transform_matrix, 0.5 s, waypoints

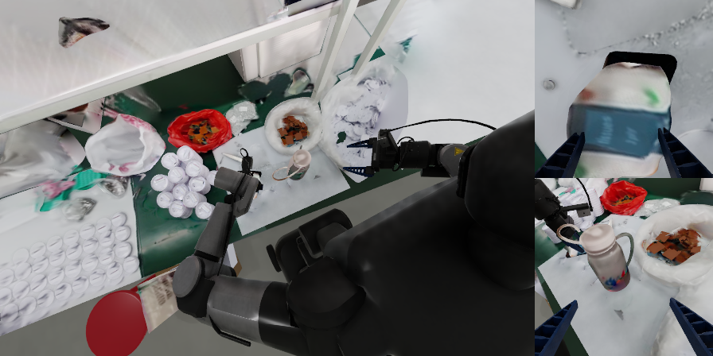R 244 -146 178, 51 69 -52, 67 -70 -25, 101. L 340 241 24, 15 -8 -99, -46 -89 0, 71. Camera 168 230 839, 21 -10 -97, -44 -90 0
right matrix: 0.532 0.673 0.515 0.244 0.216 -0.695 0.685 -0.146 0.819 -0.253 -0.515 0.178; gripper: 0.101
left matrix: 0.872 -0.465 0.153 0.340 -0.458 -0.885 -0.080 0.241 0.172 0.000 -0.985 0.024; gripper: 0.071

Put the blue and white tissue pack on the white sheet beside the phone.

right matrix: 0.531 0.673 0.515 0.244 0.217 -0.695 0.686 -0.146 0.819 -0.253 -0.515 0.178
left matrix: 0.872 -0.464 0.153 0.340 -0.457 -0.886 -0.080 0.241 0.173 0.000 -0.985 0.024; gripper: 0.060
